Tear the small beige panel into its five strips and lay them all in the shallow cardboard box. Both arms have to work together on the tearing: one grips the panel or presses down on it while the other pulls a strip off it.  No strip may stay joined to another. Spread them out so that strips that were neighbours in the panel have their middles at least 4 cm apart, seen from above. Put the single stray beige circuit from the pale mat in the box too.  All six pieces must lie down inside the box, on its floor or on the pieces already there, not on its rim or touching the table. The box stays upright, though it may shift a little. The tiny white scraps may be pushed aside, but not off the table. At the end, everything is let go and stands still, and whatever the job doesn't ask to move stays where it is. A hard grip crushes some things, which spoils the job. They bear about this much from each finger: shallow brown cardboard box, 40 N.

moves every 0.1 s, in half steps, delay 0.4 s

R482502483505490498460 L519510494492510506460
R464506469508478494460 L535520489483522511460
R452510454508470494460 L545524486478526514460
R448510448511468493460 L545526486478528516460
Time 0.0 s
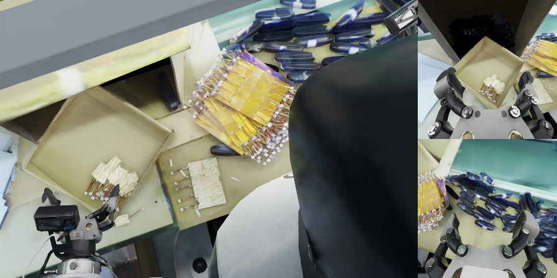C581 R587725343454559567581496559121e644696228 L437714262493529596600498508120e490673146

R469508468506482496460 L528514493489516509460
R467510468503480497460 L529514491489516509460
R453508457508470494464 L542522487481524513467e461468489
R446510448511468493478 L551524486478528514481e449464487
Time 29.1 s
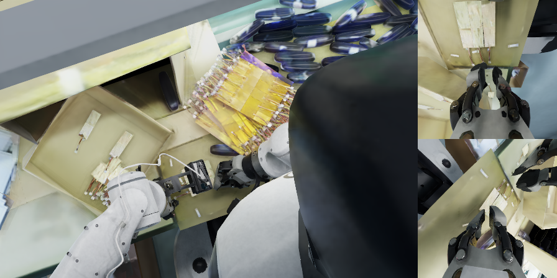C581 R506767264435572475425444534009e621700292 L480757260519598508537500407012e427679188

hold
hold
hold
L501514503
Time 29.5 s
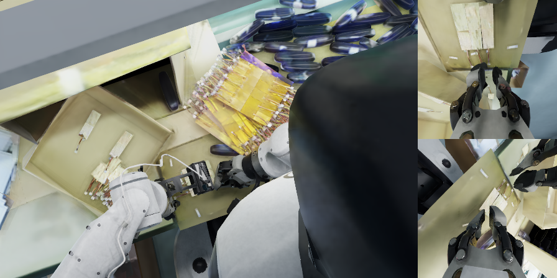C581 R506767264435572475425444534009e621700292 L480758260520598507536500407012e427680189

L505528504500502500500
L508530501
L508524501
L506520500
L506518500
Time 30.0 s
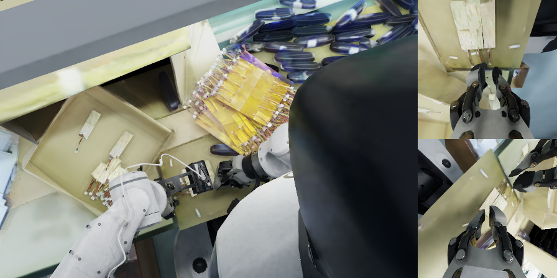C581 R506767264435572475425444534009e621700292 L480761260519598507536500407012e427681189

L504512499500500500489
L502506501501500498489e494494506
L500504500e491492508
L497504497
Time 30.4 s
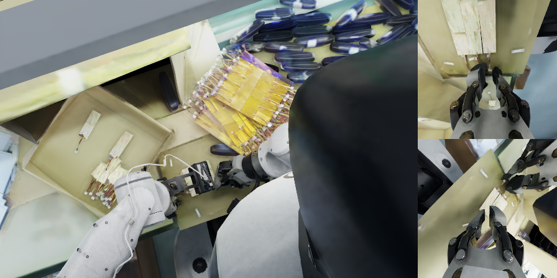C581 R506767264435572475425444534009e621700292 L481765260519598507536500407012e429683190

L503502491
L507502485499502502500
L512500483
L511500485
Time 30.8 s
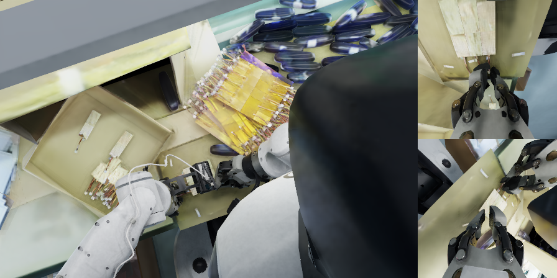C581 R506767264435572475425444534009e621700292 L482766261521597508535500407002e429683190

L511500487
L511500487
L511500487500502500499
L510500489
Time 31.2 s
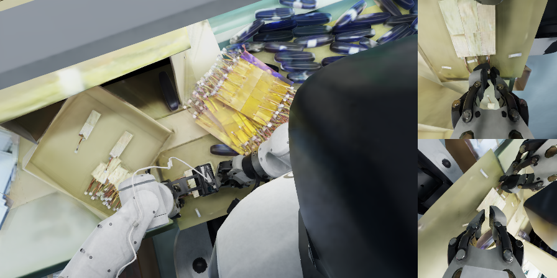C581 R506767264435572475425444534009e621700292 L483766259520598508535500406002e429683190

L505500491
L504500495
hold
hold
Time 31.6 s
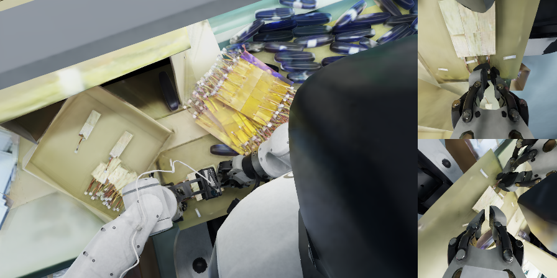C581 R506767264435572475425444534009e621700292 L485765257520598508534501406002e429683189

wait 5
R496508499
R494514498
R493518496
R494518494
R496522494
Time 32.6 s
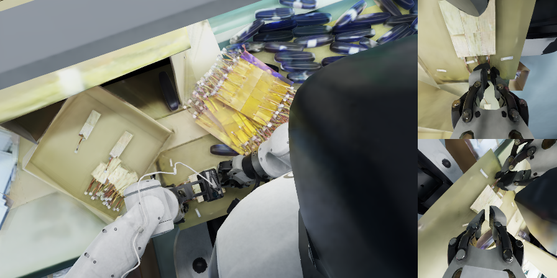C581 R505767264435572475425444535009e621700292 L486765257520598508534500406002e429683189

R498524495
R499516496 L499496496485500495499
R501510496 L498492493470500490499
R504510499 L492490499467502491499
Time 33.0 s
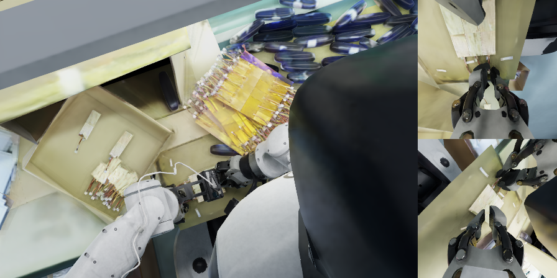C581 R504771265435572475425444535009e619701292 L486765257520598508534500406002e429683190

R506510502 L489488501467500491499
R506510502 L487484495483500494499e476480540
R506508500 L486482497e466462518
R504506499 L482480490515502507499
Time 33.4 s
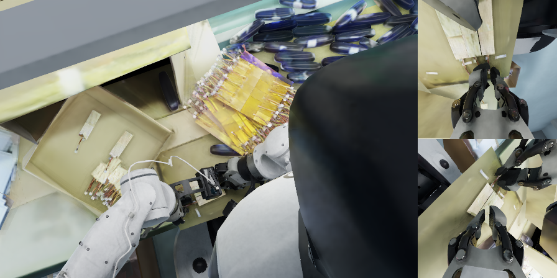C581 R503771263434571474425443535009e618702292 L486764254526596489533481408002e428684193

R504506499 L488476492530500510499
R508498501 L496480486525500506499
R512490502 L500488487514502503499
R512488502 L499492496509500503499
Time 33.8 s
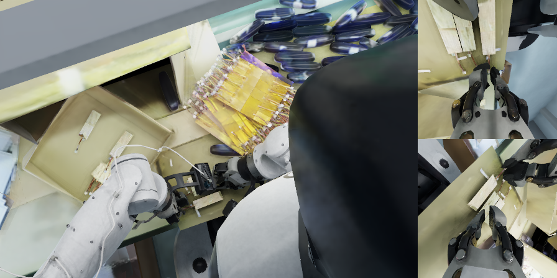C581 R503772264434571475425443535009e618702292 L483761253526596486533478408002e425680197

R506484502 L498494499509500503499
R502482501 L500494500508500501499
R502482501 L499494497506500502499
R501482503 L498494499508500503499
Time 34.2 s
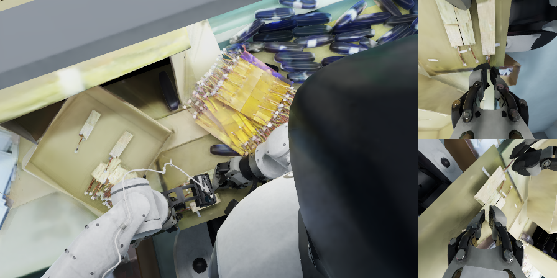C581 R505771264435572475424444534009e619701292 L482759251522597499534491406002e422673191

R501482503 L500496500508500501499
R499486502 L498498499
R498490499
R496492499
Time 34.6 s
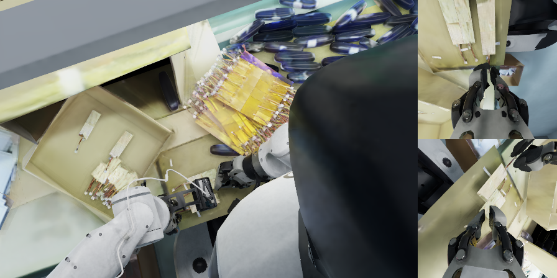C581 R506769264436572475424445534009e621701292 L482757251520598505534497406002e421671189

R496492499
R496494499
R496494499
R498494499
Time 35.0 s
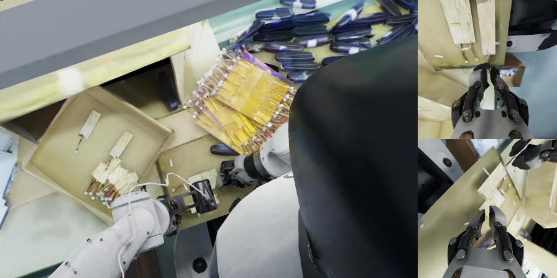C581 R507768265436572475424444534009e622700292 L482757250520598507534500406002e421669188

R498496499
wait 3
L489482507502496501499
L476466515503490499499
L459444528504486499499
L445430536508482501499
L433430549511480499499
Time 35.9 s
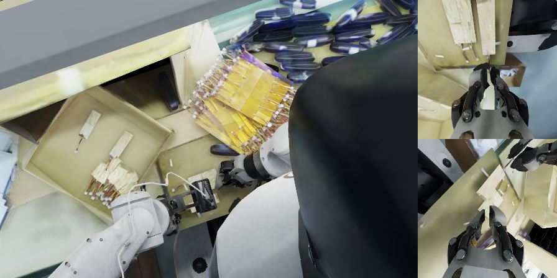C581 R507767265435572475425444534009e622700292 L481756251520598507535500406002e420666188

L424440550509478499499
L423462552508478501499
L427484547508480503499
L435492541506482500499
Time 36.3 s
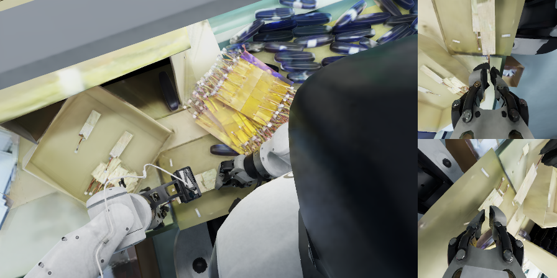C581 R507767265435572475425444534009e622700292 L472743257522597514547502412002e416653189

L435496541506482500499
L433500543506482500499
L436500539506484500499
L436502539506482500499
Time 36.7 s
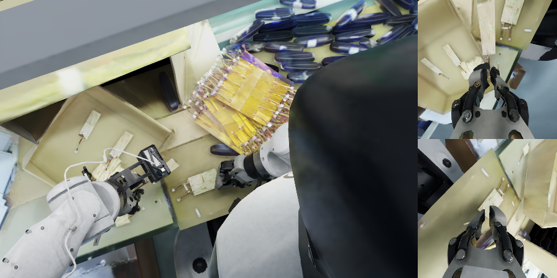C581 R507767265435572475425444534009e622700292 L458738266521595521559505420002e415642189

L437504542507482498499
L439504543507482498499
L442516539505482498499
L444528540505482498499
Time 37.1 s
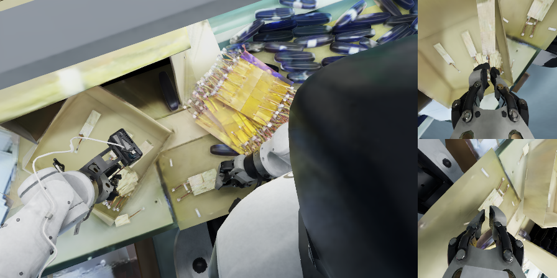C581 R507767265435572475425444534009e622700292 L445738273518594528569508428002e415642189

L448530535507484498499
L458542530504486499499
L467554523503488499499e515574501
L480548516503490497499e515564499
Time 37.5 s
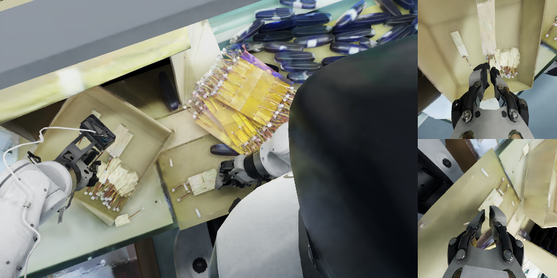C581 R507767265435572475425444534009e622700292 L433741281516593533577509437002e415648190

L487544506501492498499
L493540502
L497526501
L500510500501500498514
